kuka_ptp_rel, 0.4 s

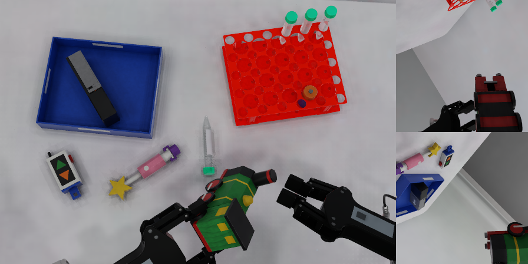R joints 59 61 -47 114 78 87 18, 267 -85 315, 47 88 -10, -61 40 68, 29. L joints -53 -81 45 -127 95 96 263, 222 21 334, 54 -84 -1, 73 47 50, 48. Camera 172 31 932, 27 0 -96, 0 -100 0

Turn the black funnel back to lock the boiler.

R: PTP_REL {A1 -0.25, A2 -0.01, A3 -0.15, A4 -0.34, A5 -0.10, A6 0.03, A7 0.00}
R: GRIP(29.8)
L: PTP_REL {A1 -1.50, A2 0.96, A3 -1.80, A4 -0.28, A5 -8.54, A6 -0.41, A7 -28.50}
L: GRIP(3.9)
